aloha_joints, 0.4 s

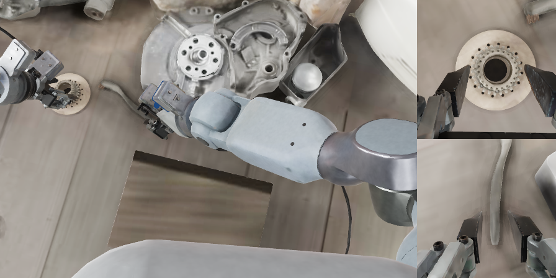R joints -14 89 -78 46 63 -16 -3, 469 178 22, 25 51 -82, 89 -45 -1, 28. L joints 6 -43 85 -52 -74 6 19, 512 368 33, 34 -26 -90, -61 -79 0, 58. Camera 90 20 1186, 28 2 -96, 8 -100 0
[0.108, -0.749, 1.482, -0.905, -1.285, 0.102, 0.339, 0.57, -0.237, 1.555, -1.354, 0.801, 1.095, -0.279, -0.053, 0.28]

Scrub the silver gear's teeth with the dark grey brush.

[-0.049, -0.531, 1.494, -1.235, -1.232, 0.219, 0.276, 0.57, -0.137, 1.383, -1.281, 1.151, 1.123, -0.427, 0.050, 0.28]
